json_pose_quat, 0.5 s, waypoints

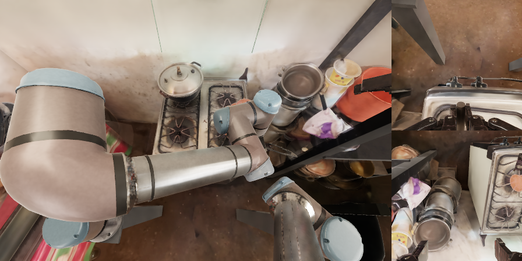R 369 -451 523, 48 1 -88, -1 100 1, 87. L 299 -194 186, -18 -2 -98, -8 100 0, 14. Camera 76 0 861, 43 4 -90, 4 -100 -2
{"right": {"position": [0.369, -0.451, 0.523], "rotation": [0.246, -0.006, 0.969, 0.006], "gripper": 0.087}, "left": {"position": [0.299, -0.194, 0.186], "rotation": [0.090, 0.040, -0.995, 0.005], "gripper": 0.014}}

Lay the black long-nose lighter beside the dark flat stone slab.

{"left": {"position": [0.313, 0.008, 0.231], "rotation": [0.004, -0.056, -0.998, 0.018], "gripper": 0.000}}
